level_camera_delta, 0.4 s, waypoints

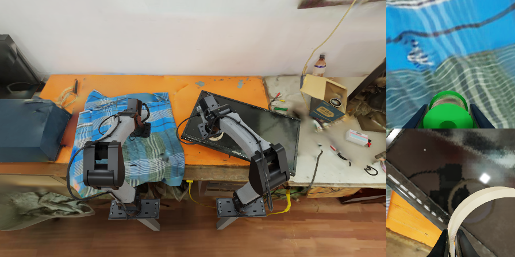R 82 800 471, -12 96 26, 92 0 40, 8. L -225 861 505, 2 95 32, 100 0 -6, 34. Camera 940, 2 85 53, 100 -2 0

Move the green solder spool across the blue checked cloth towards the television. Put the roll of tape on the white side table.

R575492509504521501494 L552499496505513499494
